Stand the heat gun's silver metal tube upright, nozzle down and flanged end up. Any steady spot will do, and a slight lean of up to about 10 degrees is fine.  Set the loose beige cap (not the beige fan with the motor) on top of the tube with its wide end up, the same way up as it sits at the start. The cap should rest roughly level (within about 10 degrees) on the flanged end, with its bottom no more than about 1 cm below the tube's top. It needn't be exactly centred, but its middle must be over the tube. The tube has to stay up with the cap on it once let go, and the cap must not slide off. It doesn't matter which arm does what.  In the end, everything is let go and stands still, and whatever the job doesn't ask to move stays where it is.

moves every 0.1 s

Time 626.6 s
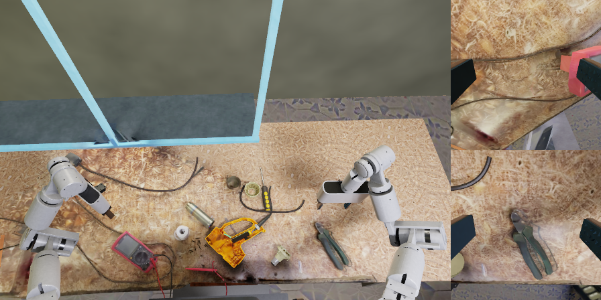C561 R600787348502600499600498500094e635746310 L386777343504600495580494440094e353741307

R496502502e498500501
R486507508502498500500e494502503 L501502499
R471513516505496501500e488504505 L502502499
R456518523508494501500e482505508 L501502500
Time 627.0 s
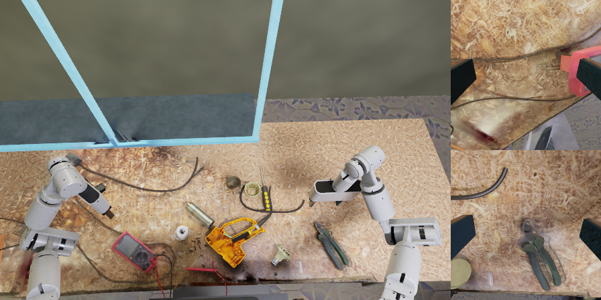C561 R591790352501600504600499505094e631746312 L386777343504600495580494440094e353741307

R443521527510491502500e476505510
R431521528512489503500e472505512
R420520526514487503500e468503512
R410518522515485504500e465501513
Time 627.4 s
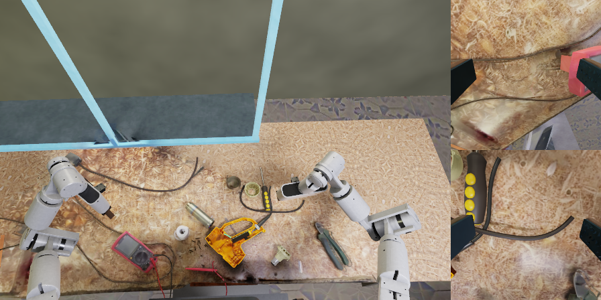C561 R565797362496598520598501519094e620748316 L386777343504600495580494440094e353741307

R403515515516483505500e463500512
R399511506517481506500e462499511
R398507496516479507500e463497509
R401505487515479508500e465495508
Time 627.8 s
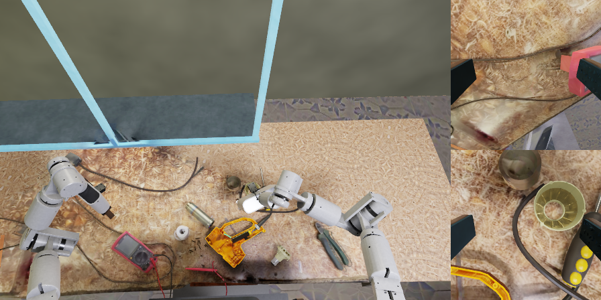C561 R517802364475588541588502548094e602746321 L386777343504600495580494440094e353741307

R408503478514479508500e467494506
R418501470512479507500e470493505
R431500467510481507500e474493504
R445501469508484506500e480495502
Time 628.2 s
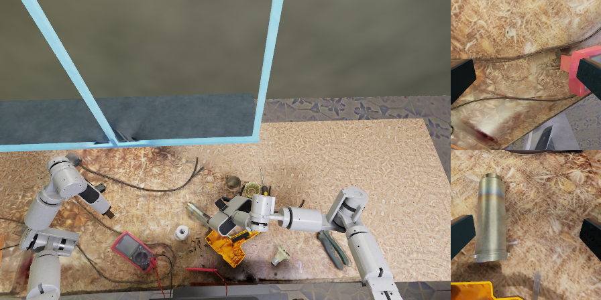C561 R485802351453576545570501571094e590743323 L386777343504600495580494440094e353741307

R461502474505487504500e484496501
R478501483503492502500e491498501
R493501493e497500500
R500502498
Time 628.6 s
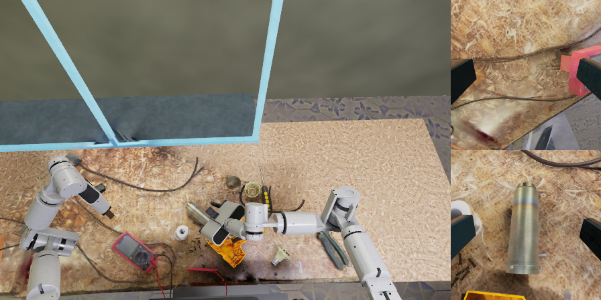C561 R477802346447573544563499578094e587742323 L386777343504600495580494440094e353741307

R501502499
R500502498
R500502498
R500502498
R500502499
R498504500499501500493
R496507501500501500493
R495510502500500500487
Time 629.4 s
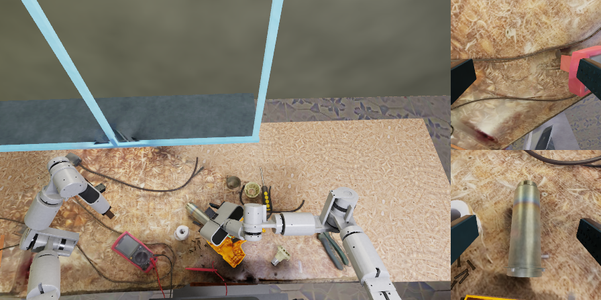C561 R476803346448573544564499577089e586743322 L386777343504600495580494440094e353741307

R495511502500500500487
R495511503500500500487
R495512503500500500487
R496512503500501500490
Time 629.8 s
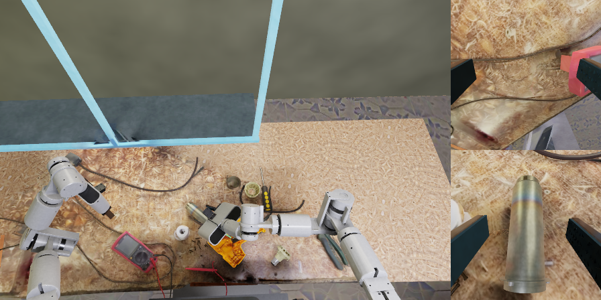C561 R474808348448573544564499577068e584746321 L386777343504600495580494440094e353741307

R495512502500501500495
R495512503
R496512503
R496512503
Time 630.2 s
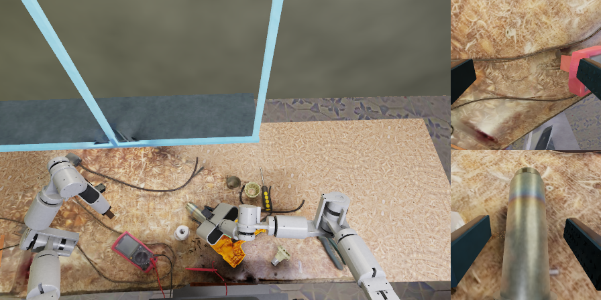C561 R472813349448573545565500576065e582749319 L386777343504600495580494440094e353741307

R495512503
R496510502
R497508502
R498505501500500500493
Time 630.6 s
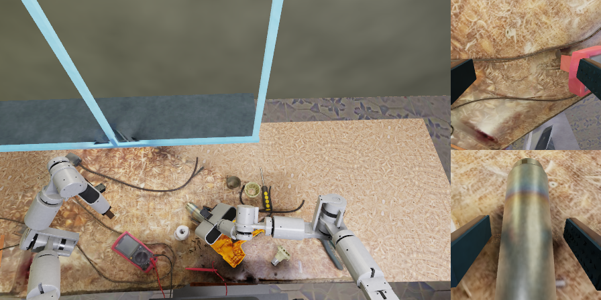C561 R471817350448573545565500576063e581750318 L386777343504600495580494440094e353741307

R500502500500500500493
R500500499500499500487
R500500499500500500487
R500501500500500500487
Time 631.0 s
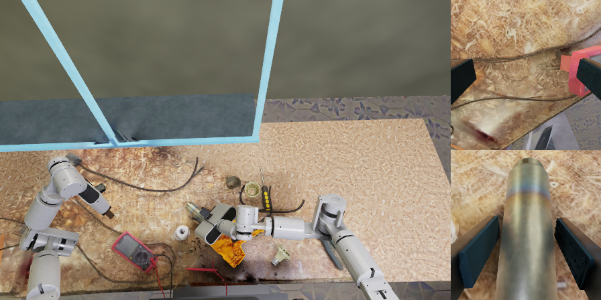C561 R471817350448573545564499576047e581751318 L386777343504600495580494440094e353741307

R500501500500500500487
R500500500500500500487
R500500500500500500487
R500500500500500500487
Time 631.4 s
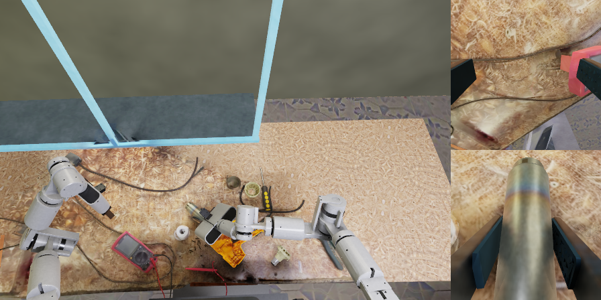C561 R471817350448573544564499577039e581751318 L386777343504600495580494440094e353741307

R500500500500500500493
R500500500500500500493
R500496500500500500493
R500492500
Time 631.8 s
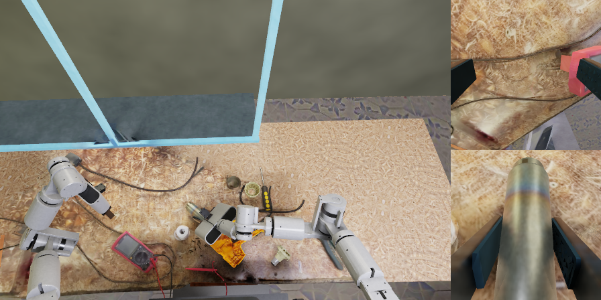C561 R471817350448573545564499577039e581750318 L386777343504600495580494440094e353741307

R501489500498501501490
R502488501497502502490
R503488502494504505490
R503488501491505508490
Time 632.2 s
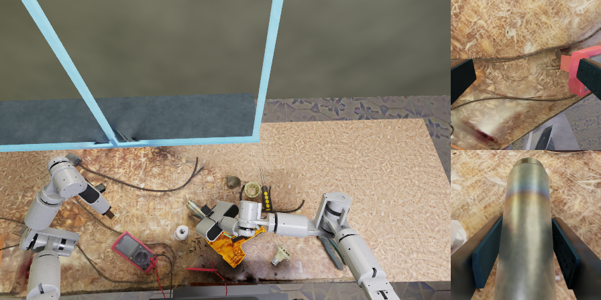C561 R472812351446573542567508573039e583749319 L386777343504600495580494440094e353741307

R504488501489507510490
R504487501487508510490
R505488501486508510490
R505489502486508510490e516508496
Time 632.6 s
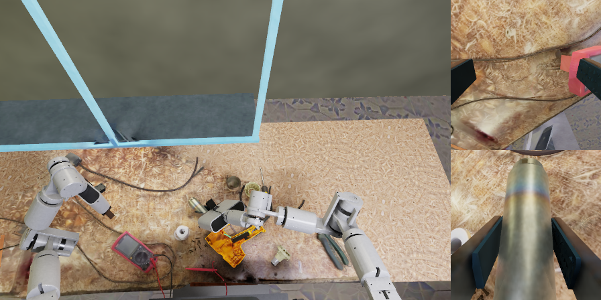C561 R474807351440573534572531561039e590750320 L386777343504600495580494440094e353741307

R506489502486508510490
R506489501485508510490
R506490501486508508490
R506490502487507507490
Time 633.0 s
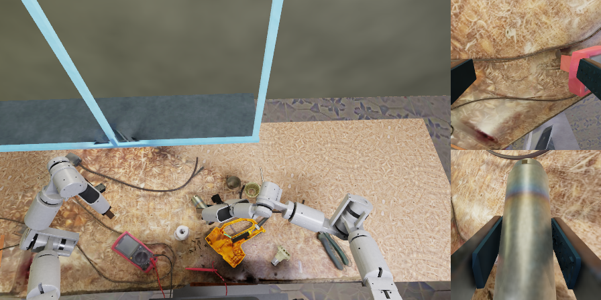C561 R475802351434571525573552544039e595752319 L386777343504600495580494440094e353741307

R503495501493504504490
hold
hold
hold
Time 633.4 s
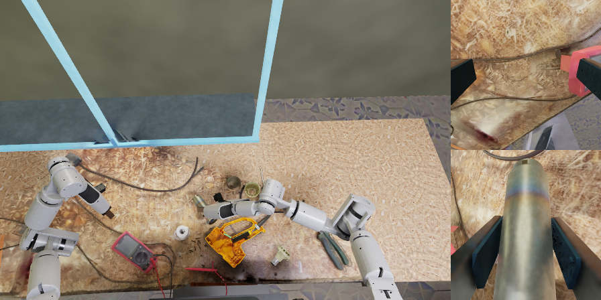C561 R476801351433571524573556540039e596752318 L386777343504600495580494440094e353741307

hold
R500499500489511504490
R500500500478523509490
R500500500473529511490
R500500499469532512490
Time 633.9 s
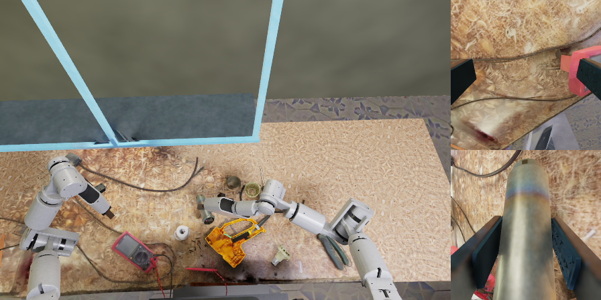C561 R476801351433570524570570491039e595758315 L386777343504600495580494440094e353741307

R500500499467535513490
R500501500466536513490
R499500500466536514490
R499500499465537514490
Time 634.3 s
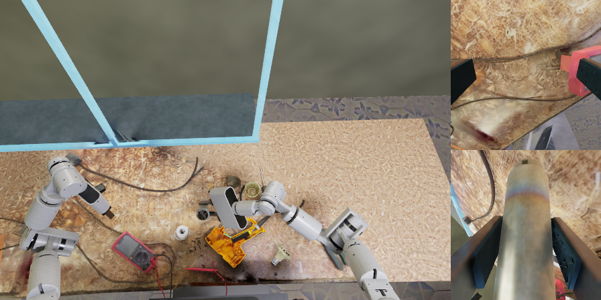C561 R476801351433570524532556424039e591766309 L386777343504600495580494440094e353741307

R500500499467534513490
R500500499470532512490
R502502499477522509490
R503503499484512507490
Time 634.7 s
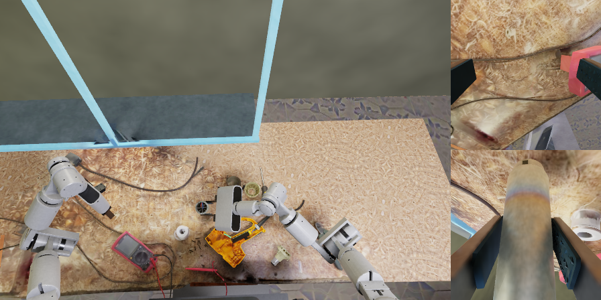C561 R476801351432570523491523403039e586772304 L386777343504600495580494440094e353741307

R504505500486510506490
R504507500486509506490
R503507500489506505490
R501507500492504504490
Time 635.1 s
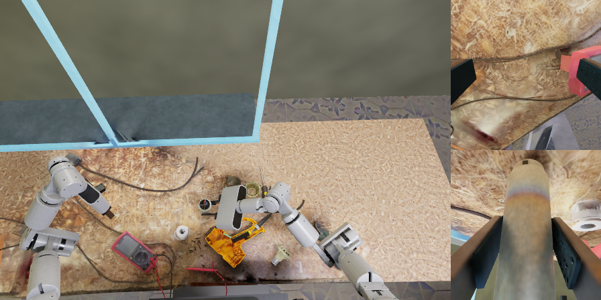C561 R478804351429569517479504402039e587774301 L386777343504600495580494440094e353741307

R500507500495503502490
R500506499
R500505500e495505494
R500504500e495505494
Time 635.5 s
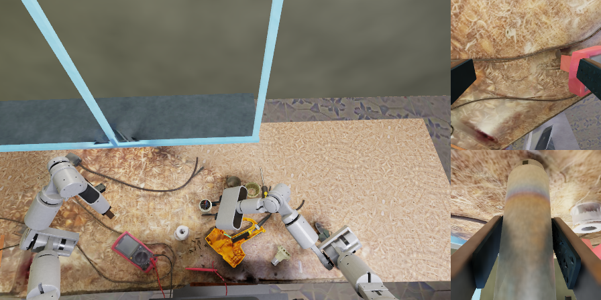C561 R478806351429568517478500403039e586776299 L386777343504600495580494440094e353741307

R499502499500500500528
R500501500500500500528
R501500500500500500519
R500500500500500500506
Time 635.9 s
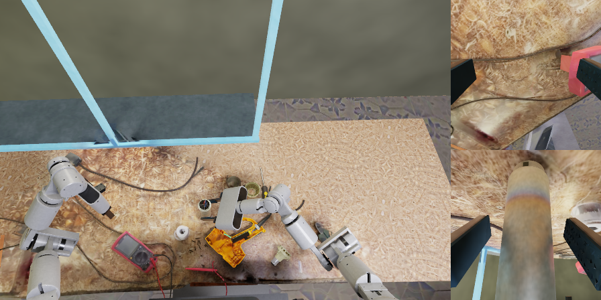C561 R478806351429568517477500403065e585776299 L386777343504600495580494440094e353741307

hold
hold
hold
R503497499500500500528
R506495499500500500528
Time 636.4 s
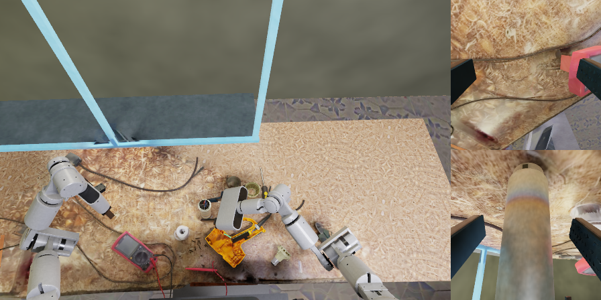C561 R479806351429568517477500403082e586776299 L386777343504600495580494440094e353741307

R508493499500500500518
R509491498500500500505
R509491497
R510491497
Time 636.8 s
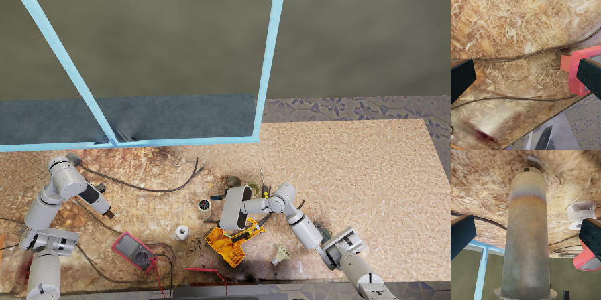C561 R482803350429568517477500403093e589776299 L386777343504600495580494440094e353741307

R506495499
R502499501e496502497
Re495503497
hold
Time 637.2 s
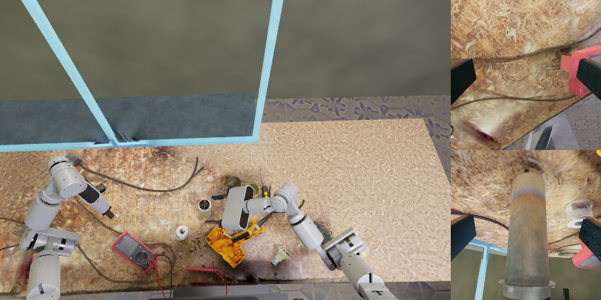C561 R483802350429568516477500403093e590776299 L386777343504600495580494440094e353741307

hold
hold
R528509517499502494500e511493508
R593519551495509482500e536476525
R643512571492515476500e554461535
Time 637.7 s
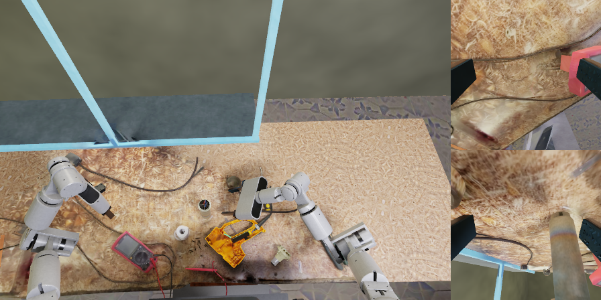C561 R508806364443580519469500405093e597771305 L386777343504600495580494440094e353741307

R621496554493514482500e545464526
R554494522497506493500e520483511
R510498503
hold
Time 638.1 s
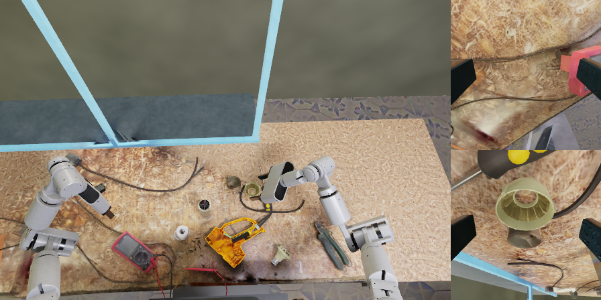C561 R530805374454587520461500408093e606763311 L386777343504600495580494440094e353741307

hold
hold
R499504502500500499495
R498506504500500500495
R496509503500500500495
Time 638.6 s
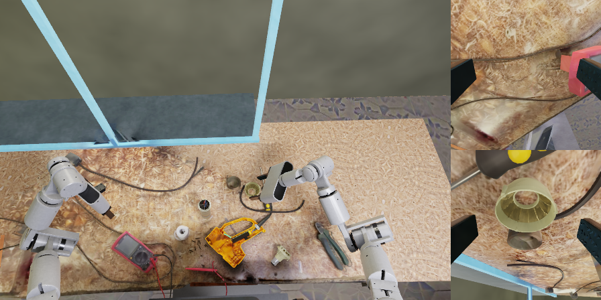C561 R530807375454587519461500408089e606764311 L386777343504600495580494440094e353741307

R495510503
R495511503
R496511503
R496511502
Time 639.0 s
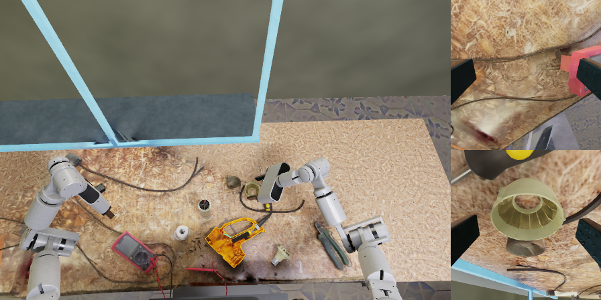C561 R528811376454587519461500408087e604765310 L386777343504600495580494440094e353741307

R495510502
R496507501
R497505501
R498506501
